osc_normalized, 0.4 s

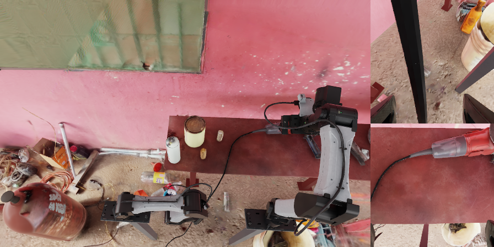R 274 -347 301, 46 2 -89, 3 -100 -1, 98. L 88 -41 -268, 41 -67 -62, -83 -56 5, 60. Camera -184 38 959, 57 4 -82, 5 -100 -1

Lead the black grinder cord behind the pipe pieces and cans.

[0.000, 0.000, 0.000, 0.000, 0.000, 0.000, -1.00, 0.006, -0.007, -0.008, -0.012, -0.011, 0.003, -0.20]
